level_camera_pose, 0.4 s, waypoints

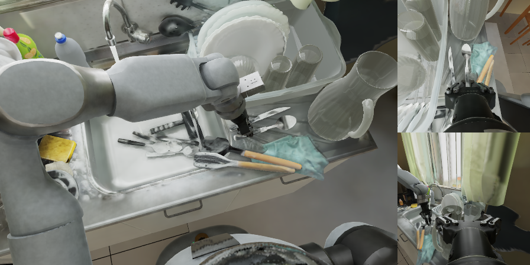R 523 524 368, -69 27 67, 70 -2 72, 102. L 152 795 318, 40 91 -3, 23 -14 -96, 15. Camera 977, 0 93 37, 100 0 0
R631631342431527567570498572102 L538699330540591497523486404015

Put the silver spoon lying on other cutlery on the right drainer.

L543707331541591497524486404000
